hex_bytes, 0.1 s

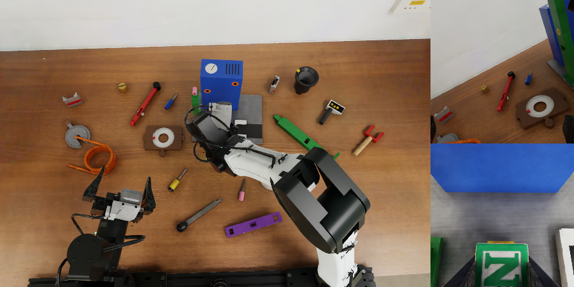R 18 749 356, 4 70 71, 100 0 -6, 30. L -198 610 163, 10 9 99, 90 42 -13, 100. Camera 787, 1 93 37, 100 -1 0

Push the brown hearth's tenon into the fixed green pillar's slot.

7E47FC815800800800FFF800800800800800800000
